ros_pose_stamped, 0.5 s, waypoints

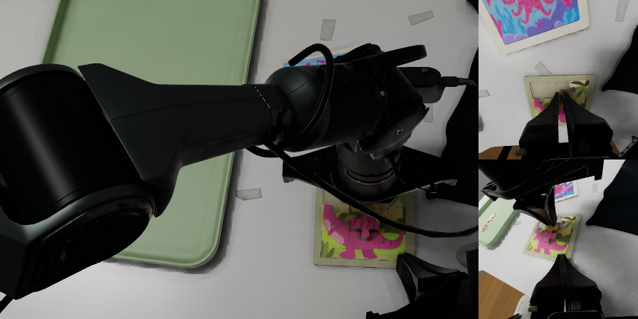R 155 -69 15, 66 46 -59, 29 -89 -36, 0. L 232 -27 22, 1 -1 -100, -1 -100 1, 6. Camera 1 0 709, 36 15 -92, 6 -99 -14
right_pose: {position: {x: 0.1554, y: -0.0686, z: 0.0153}, orientation: {x: -0.889, y: -0.065, z: -0.389, w: 0.231}}
right_gripper: {position: 0.0000}
left_pose: {position: {x: 0.2316, y: -0.0271, z: 0.0222}, orientation: {x: 1.000, y: -0.004, z: 0.003, w: 0.004}}
left_gripper: {position: 0.0061}

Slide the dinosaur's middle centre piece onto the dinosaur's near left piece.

right_pose: {position: {x: 0.1537, y: -0.0697, z: 0.0125}, orientation: {x: -0.895, y: -0.067, z: -0.380, w: 0.222}}
left_pose: {position: {x: 0.2164, y: -0.0140, z: 0.0233}, orientation: {x: 1.000, y: -0.006, z: 0.002, w: 0.004}}
left_gripper: {position: 0.0014}
